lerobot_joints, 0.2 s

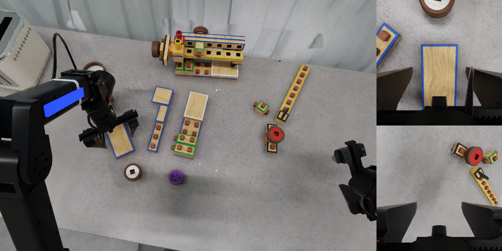R joints -26 74 46 -38 -11 45, 273 -350 182, 42 1 -91, 85 36 39, 70. L joints 0 128 85 -57 8 -29, 350 231 48, -22 -13 -97, -50 87 0, 82. Camera 134 1 757, 37 3 -93, 8 -100 0
{"right_j1.pos": -25.6, "right_j2.pos": 73.7, "right_j3.pos": 46.1, "right_j4.pos": -37.9, "right_j5.pos": -11.0, "right_j6.pos": 44.9, "right_grip.pos": 76, "left_j1.pos": 0.0, "left_j2.pos": 128.0, "left_j3.pos": 84.7, "left_j4.pos": -56.8, "left_j5.pos": 7.5, "left_j6.pos": -29.2, "left_grip.pos": 89}

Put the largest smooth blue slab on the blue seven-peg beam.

{"right_j1.pos": -25.6, "right_j2.pos": 73.7, "right_j3.pos": 46.1, "right_j4.pos": -37.9, "right_j5.pos": -11.0, "right_j6.pos": 44.9, "right_grip.pos": 75, "left_j1.pos": -0.3, "left_j2.pos": 129.6, "left_j3.pos": 82.5, "left_j4.pos": -52.9, "left_j5.pos": 7.6, "left_j6.pos": -29.6, "left_grip.pos": 90}
